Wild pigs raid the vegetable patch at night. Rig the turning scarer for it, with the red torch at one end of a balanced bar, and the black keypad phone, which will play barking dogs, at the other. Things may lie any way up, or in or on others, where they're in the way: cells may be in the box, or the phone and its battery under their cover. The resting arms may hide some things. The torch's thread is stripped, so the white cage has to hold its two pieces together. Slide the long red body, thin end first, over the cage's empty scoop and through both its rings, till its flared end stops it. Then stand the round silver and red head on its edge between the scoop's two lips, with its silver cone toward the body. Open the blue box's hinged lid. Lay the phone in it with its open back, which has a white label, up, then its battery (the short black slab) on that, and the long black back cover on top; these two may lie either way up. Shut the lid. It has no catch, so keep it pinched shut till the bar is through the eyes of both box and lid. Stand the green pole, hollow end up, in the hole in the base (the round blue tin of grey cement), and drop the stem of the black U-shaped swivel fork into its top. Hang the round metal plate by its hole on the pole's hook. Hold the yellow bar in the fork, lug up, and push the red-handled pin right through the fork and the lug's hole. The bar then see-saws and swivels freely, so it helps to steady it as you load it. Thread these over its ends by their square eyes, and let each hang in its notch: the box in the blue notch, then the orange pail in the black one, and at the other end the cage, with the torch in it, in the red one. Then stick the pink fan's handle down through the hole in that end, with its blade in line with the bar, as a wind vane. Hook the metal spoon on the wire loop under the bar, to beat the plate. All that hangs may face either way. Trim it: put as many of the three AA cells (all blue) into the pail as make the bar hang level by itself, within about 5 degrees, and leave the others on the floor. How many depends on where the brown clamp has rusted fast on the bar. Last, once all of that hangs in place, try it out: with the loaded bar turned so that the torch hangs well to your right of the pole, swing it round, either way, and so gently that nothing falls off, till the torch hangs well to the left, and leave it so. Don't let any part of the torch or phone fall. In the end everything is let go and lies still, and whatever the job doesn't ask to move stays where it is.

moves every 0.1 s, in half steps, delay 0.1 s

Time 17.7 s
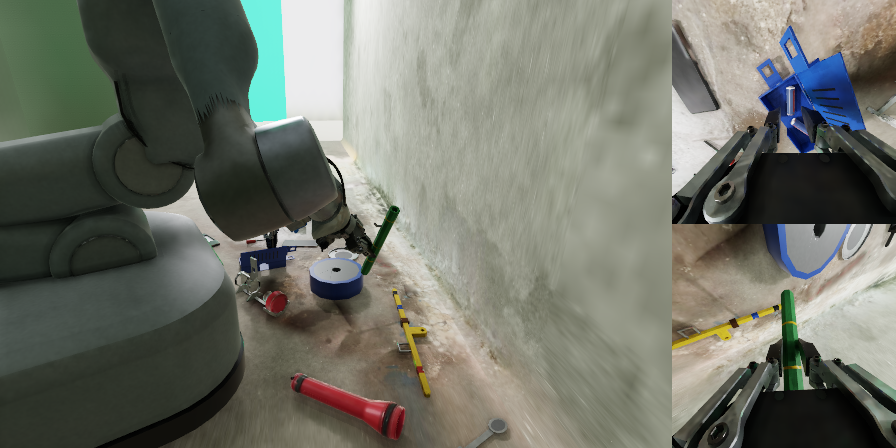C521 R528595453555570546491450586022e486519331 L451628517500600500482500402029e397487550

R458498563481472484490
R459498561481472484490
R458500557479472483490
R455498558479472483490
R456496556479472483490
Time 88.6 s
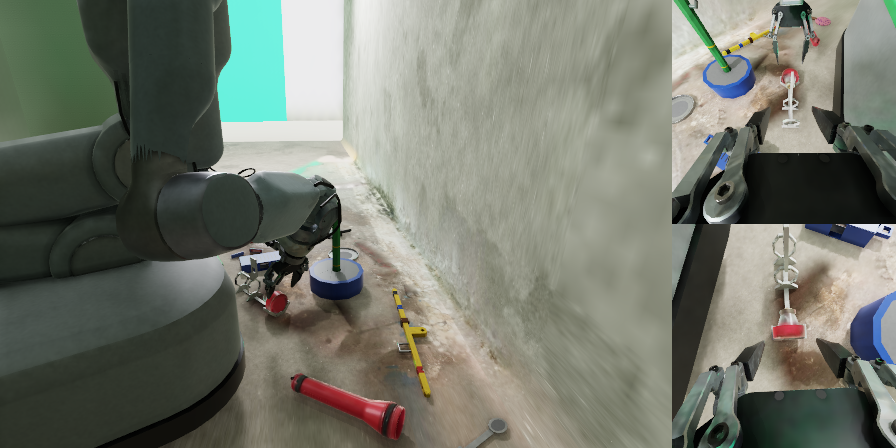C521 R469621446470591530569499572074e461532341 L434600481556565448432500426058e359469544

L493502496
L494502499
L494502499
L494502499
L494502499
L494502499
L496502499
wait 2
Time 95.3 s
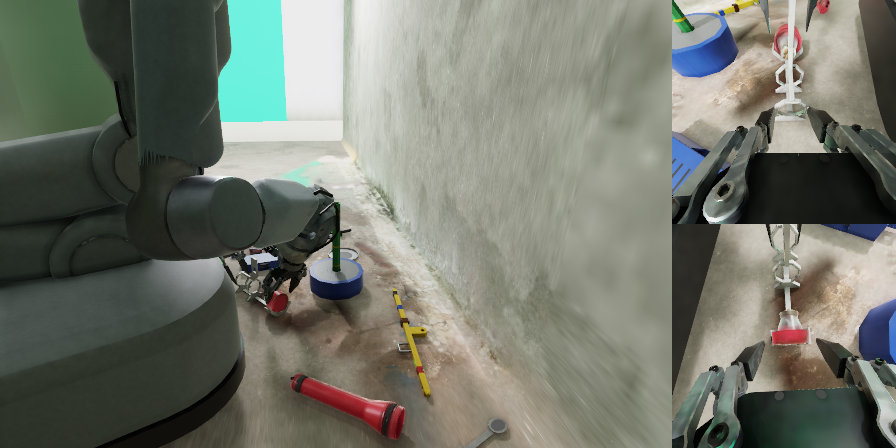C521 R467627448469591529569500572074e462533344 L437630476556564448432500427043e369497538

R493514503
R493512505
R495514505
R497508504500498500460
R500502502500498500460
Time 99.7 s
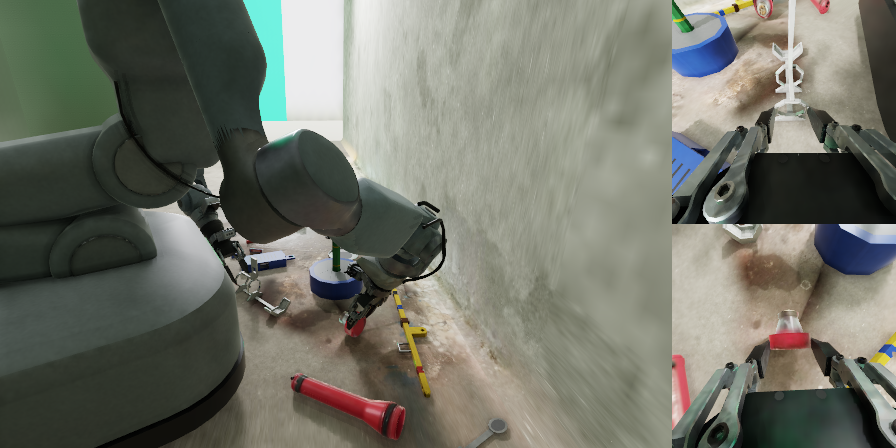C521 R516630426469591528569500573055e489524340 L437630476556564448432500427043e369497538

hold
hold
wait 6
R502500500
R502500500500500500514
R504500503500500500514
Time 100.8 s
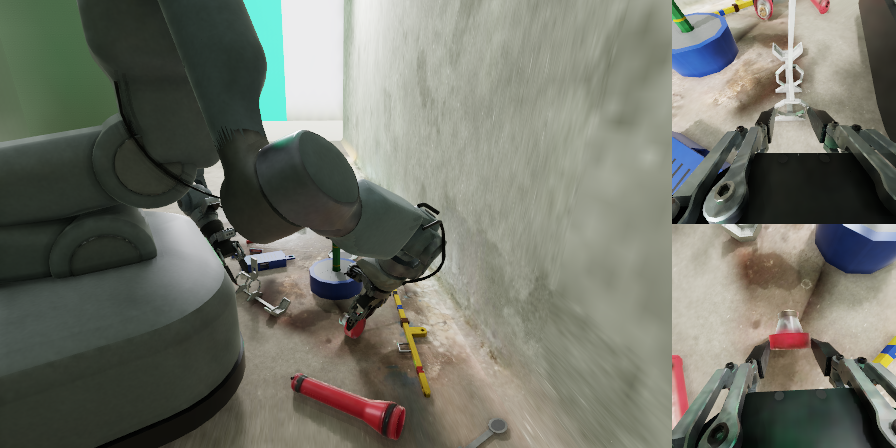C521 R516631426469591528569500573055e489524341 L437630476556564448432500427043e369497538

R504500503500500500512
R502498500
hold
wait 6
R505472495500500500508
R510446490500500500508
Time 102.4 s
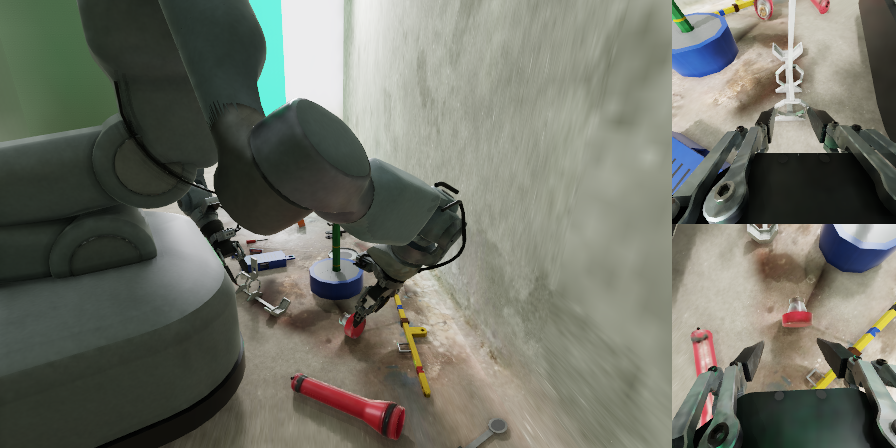C521 R521620417469591527566500575075e491517332 L437630476556564448432500427043e369497538

R504502452498494500500
R503502456498496500500
R504500440498494498500
R514498423496492497500
R507498455
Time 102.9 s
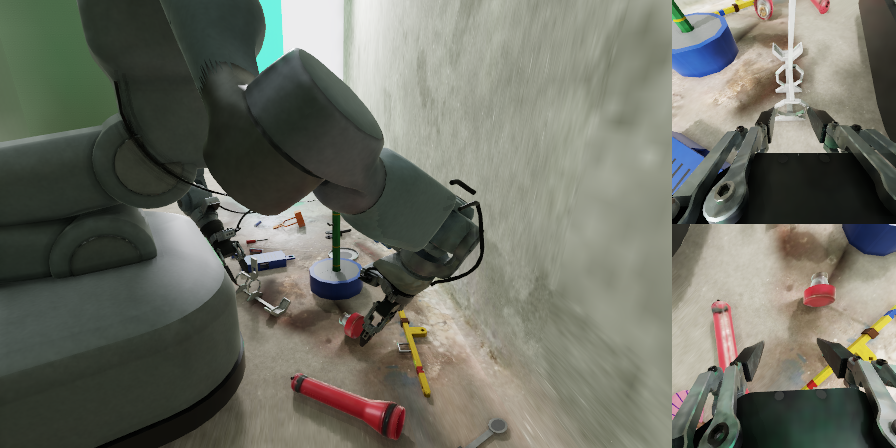C521 R523619400470592524561500580075e492508323 L437630476556564448432500427043e369497538

R509500457498496498500
R508500440500494498500
R514500423498494498500
R510500451
R508500453498496500500
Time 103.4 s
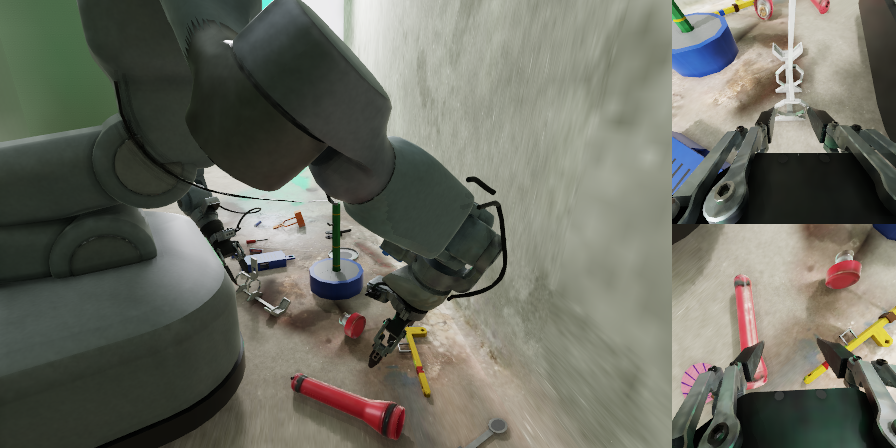C521 R525618387470593521556499583075e492502317 L437630476556564448432500427043e369497538

R510498441498494498500
R515500428496494497500
R508500451
R506502460498498500500
R508500463498496498500
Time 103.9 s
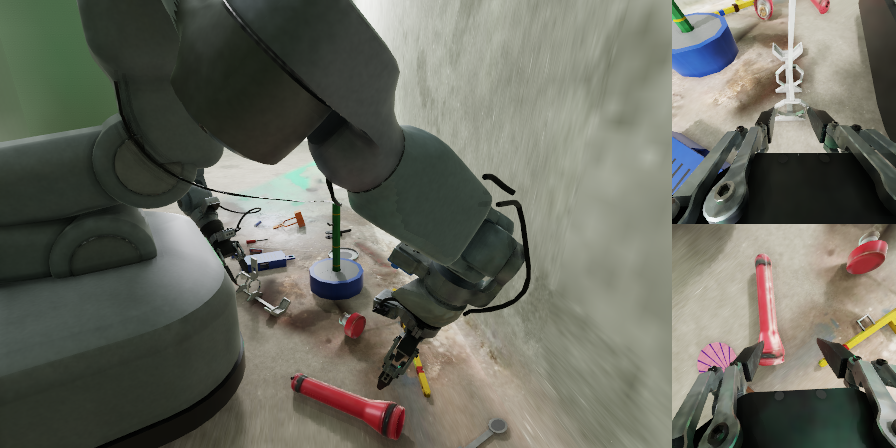C521 R528618374470593519552499586075e493496313 L437630476556564448432500427043e369497538

R508500461
R507500469
R505502475498498500500e509482496
R504502480e511484496
R503500484
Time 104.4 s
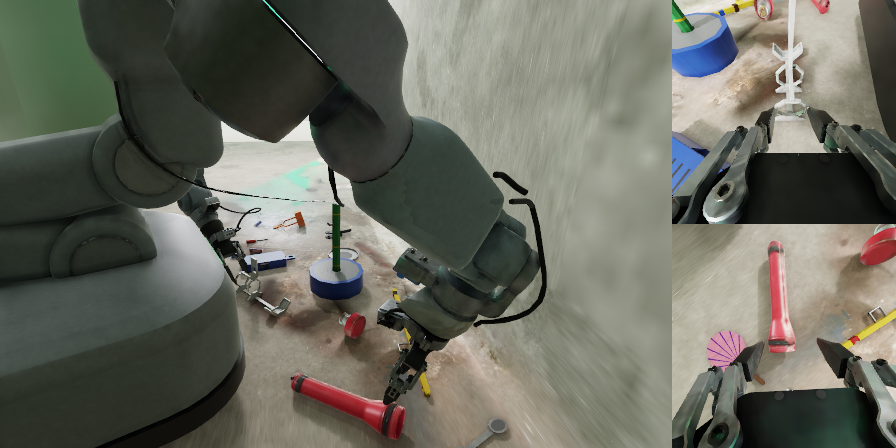C521 R529618366471594517550500587075e493492311 L437630476556564448432500427043e369497538

R503500484
R504500482500498500500
R502502482
R500502488
R499502494
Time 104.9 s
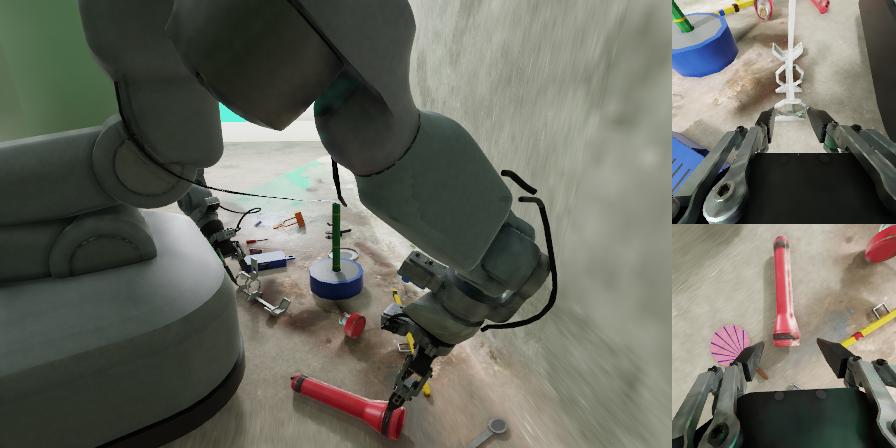C521 R530617363470594517548499587075e494490311 L437630476556564448432500427043e369497538

R499502496
R499502496
R499502496
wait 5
R500508500
R498516502
R497520504
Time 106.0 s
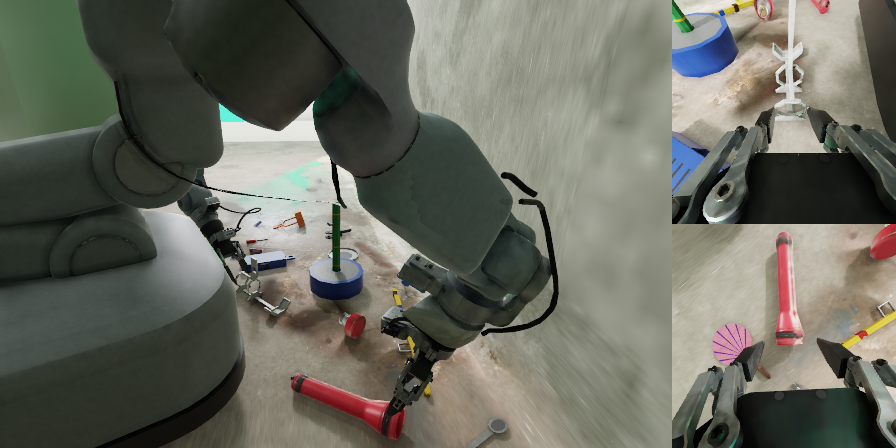C521 R530618362470594516548500588075e494490311 L437630476556564448432500427043e369497538

R497520504
R500520502
R499520504
R499518504e509504508
R499518504e509502508
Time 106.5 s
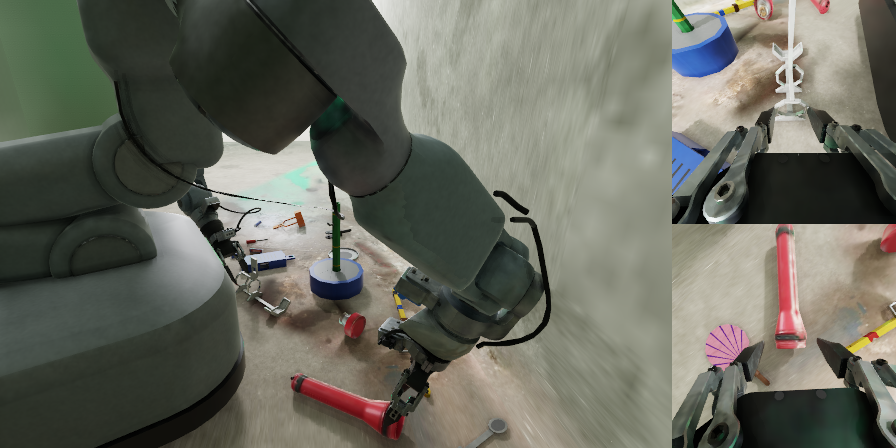C521 R529624362470594517548500588075e493495313 L437630476556564448432500427043e369497538

R500518502498500500500
R499518504
R499518506
R500516502
R499514504
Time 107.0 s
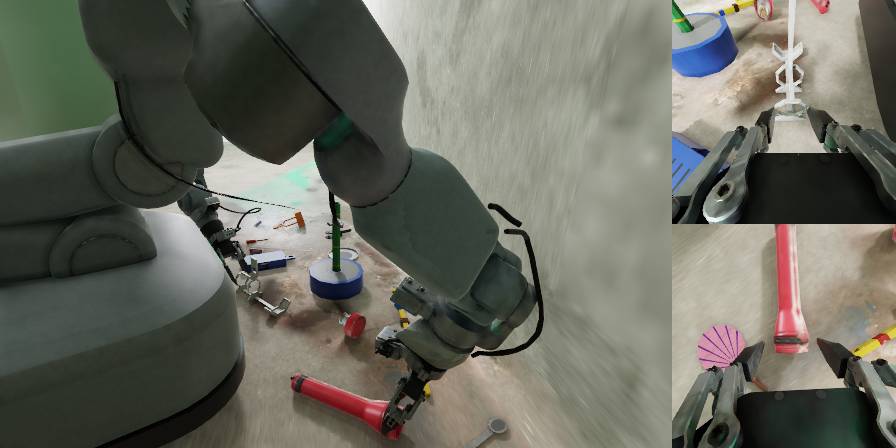C521 R528628362470594516548500588075e494496314 L437630476556564448432500427043e369497538

R499514504
R499516506e511502508
R499516504e512500509
R500514502
R502508500
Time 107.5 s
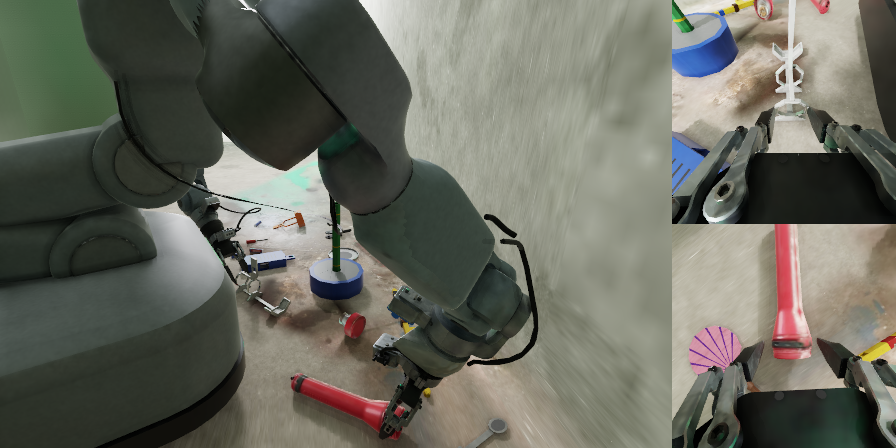C521 R527632363470594516548500588075e495498316 L437630476556564448432500427043e369497538

R501504504500500500460
R504500503500500500460
R501500504500500500460
R501500504500500500460
R501500504500500500460
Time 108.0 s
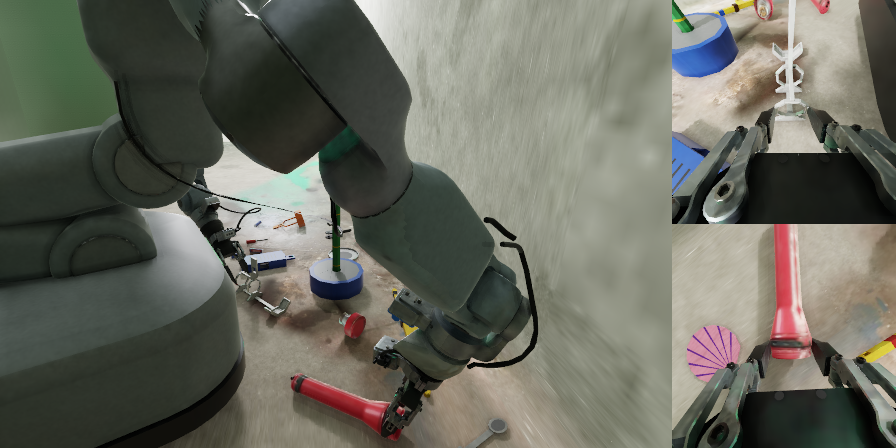C521 R528633363470594516548501588053e496499317 L437630476556564448432500427043e369497538

R501500504500500498460
hold
hold
hold
hold
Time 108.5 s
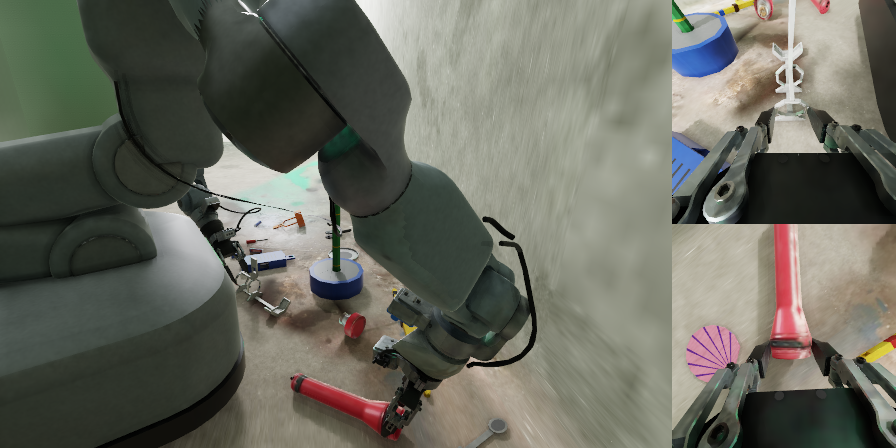C521 R528633363471594516548500588053e496498316 L437630476556564448432500427044e369497538

R501472506
R500444510
R504434548502502500490
R503440584504506503490
R496458597504506501490
R495472585502504498490
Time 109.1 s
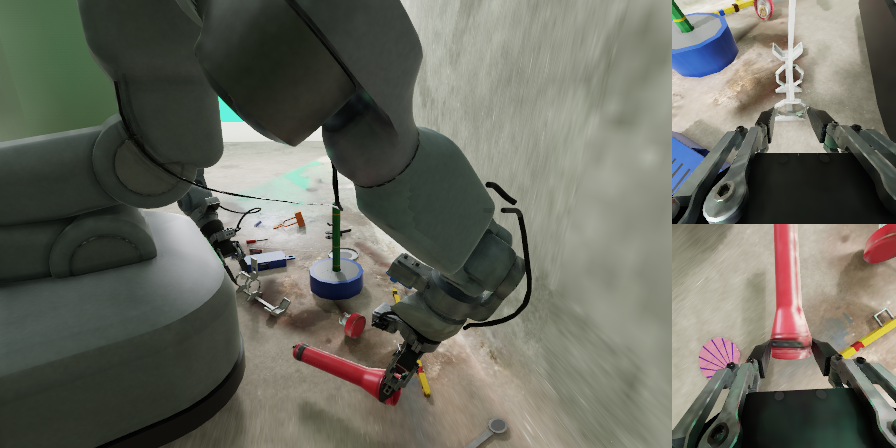C521 R528621372471594516552501586053e497494314 L437630476556564448432500427043e369497538

R486478579504504501490
R493484554
R489488551502504500490
R481490559502506502490
R473486578504506503490
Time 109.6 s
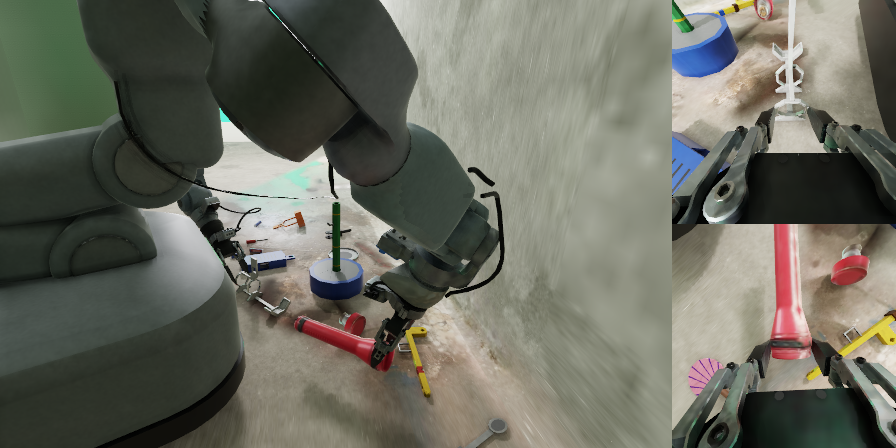C521 R524618387471594518556501583053e497497316 L437630476556564448432500427043e369497538

R483490550
R478494548502502500490
R468500555502506500490
R459498571504506501490
R473498543
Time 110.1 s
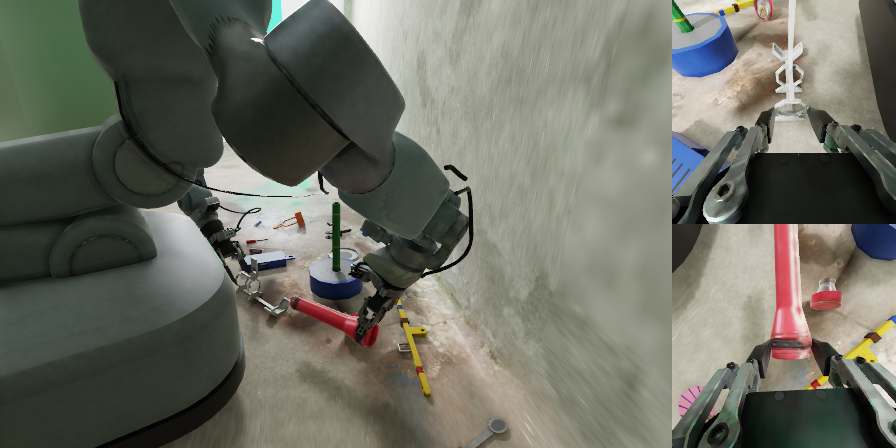C521 R518617402472594521560500580053e496502320 L437630476556564448432500427043e369497538

R467504540502502502490
R460510545500506502490
R447512560502506502490
R464506537
R463512531502502502490
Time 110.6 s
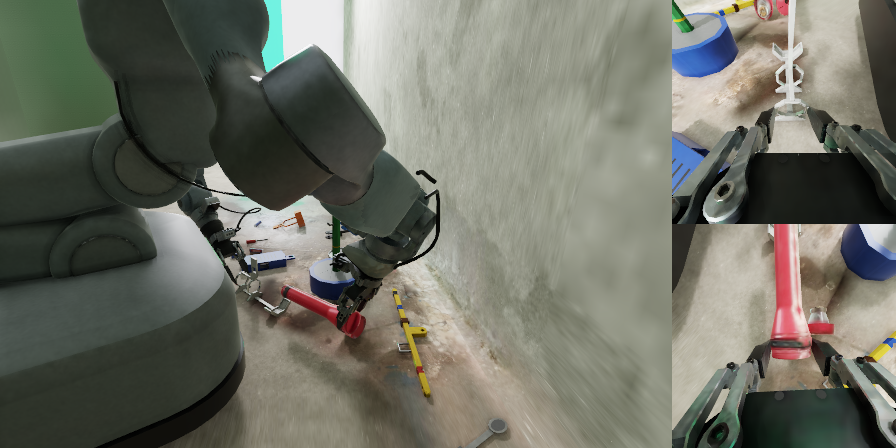C521 R509618414472593523564500577053e493509324 L437630476556564448432500427043e369497538

R456524536500506502490
R438528544502506502490
R458518526
R463520519
R465526519500502500490
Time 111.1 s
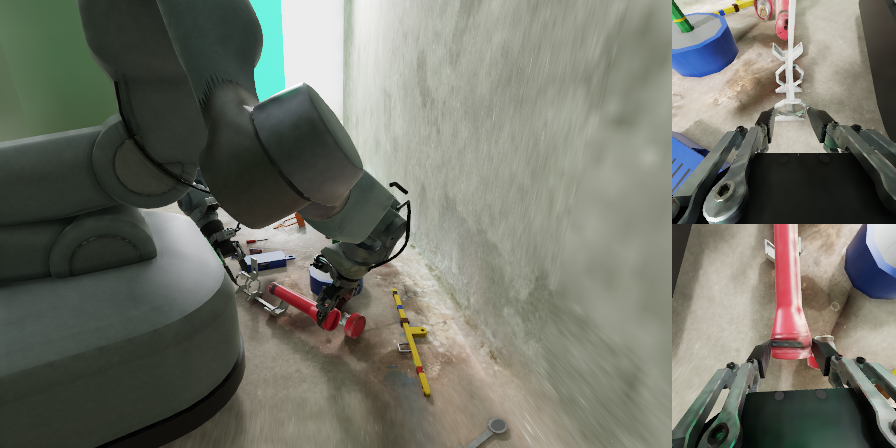C521 R500623421472593525566500575053e490514327 L437630476556564448432500427043e369497538

R455526519501504504490
R465522513
R476518509
R480514506
R482508507500502500490
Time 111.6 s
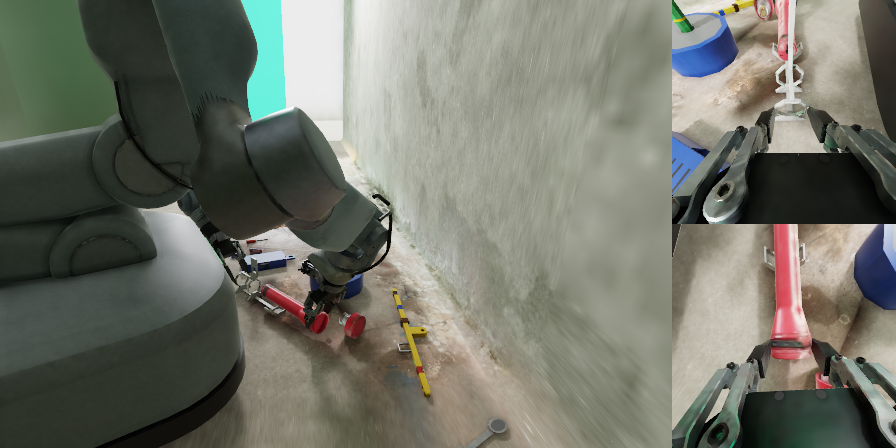C521 R492629426473593526568499573053e486518330 L437630476556564448432500427043e369497538

R486506507
R483502511
R485502511
R485502511
R485502511
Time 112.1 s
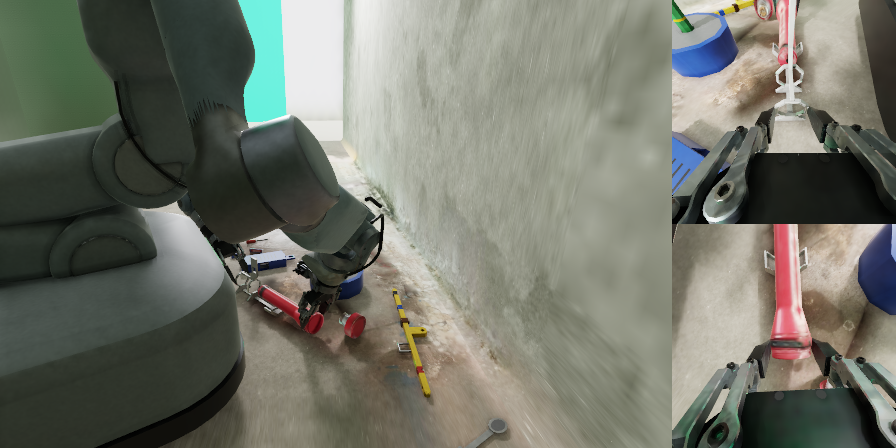C521 R489630428473593526569499572053e485519331 L437630476556564448432500427044e369497538

R489500506
R493500503
hold
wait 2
R495498505500498498490
R494498511501496496490
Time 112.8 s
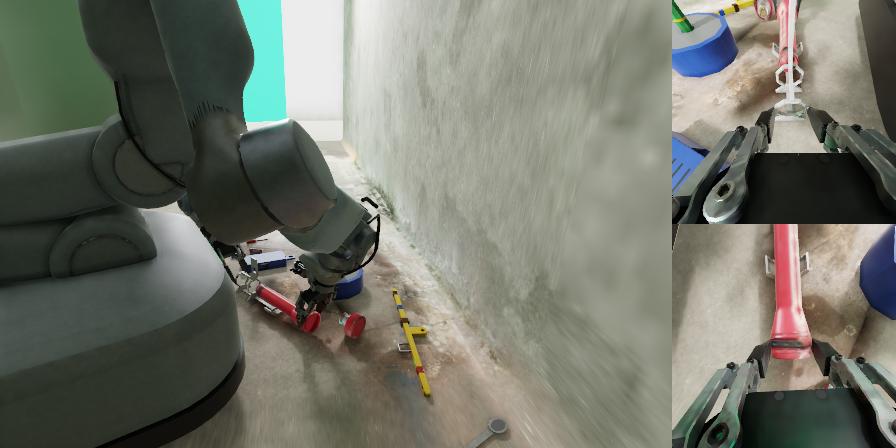C521 R488630429473593526569499573053e484520331 L437630476556564448432500427044e369497538

R491496514
R491496512
R493498513
R493498513
R491498512
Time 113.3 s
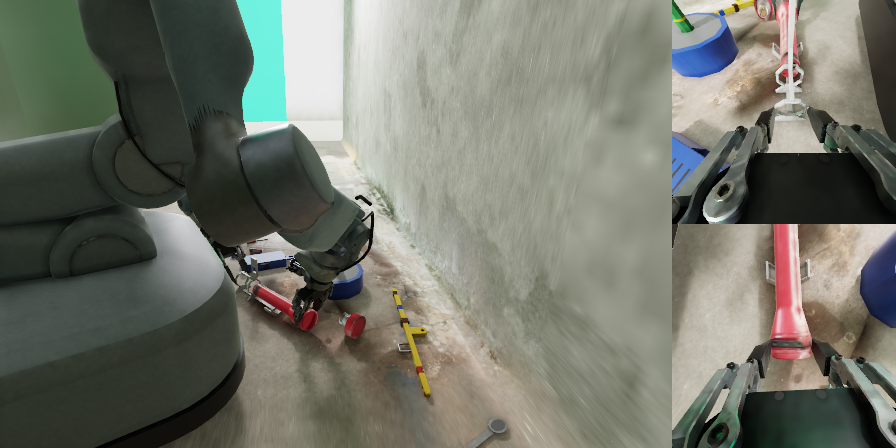C521 R486630431474593526568498574053e484521332 L437630476556564448432500427044e369497538

R492498511
R492496511
R492496511
R489498512
R489498512
